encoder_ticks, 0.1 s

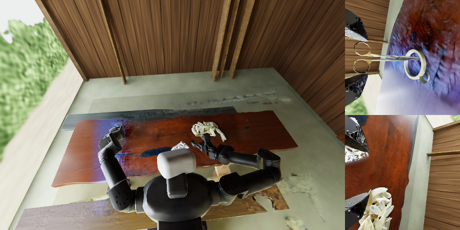R joints -85 -78 118 -129 -83 -2 -35, 481 -220 218, 80 25 -55, 29 -96 0, 79. L joints -96 33 -161 -49 -20 6 -8, 705 525 159, 71 30 -64, -39 92 0, 63. Camera -124 19 1306, 63 -4 -78, -8 -100 -2
1079,1160,3395,579,1103,2025,1650,79,955,2423,215,1489,1822,2114,1953,63

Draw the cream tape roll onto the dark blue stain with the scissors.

1079,1160,3395,579,1103,2025,1650,80,927,2450,231,1419,1775,2143,1931,23
